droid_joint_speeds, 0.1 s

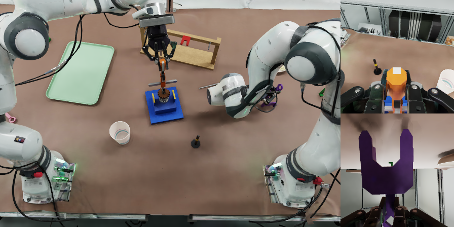R joints 34 27 9 -139 -60 90 -9, 353 -504 113, 22 -96 -17, 97 23 -1, 14. L joints -13 39 -38 -78 -28 79 120, 311 28 329, -85 -20 -49, -22 97 0, 22. Camera -262 6 1100, 44 -1 -90, 1 -100 2

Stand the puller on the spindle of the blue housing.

[0.00, 0.00, 0.00, 0.00, 0.00, 0.00, 0.00, 0.50, 0.00, 0.00, 0.00, 0.00, 0.00, 0.00, 0.00, 1.00]
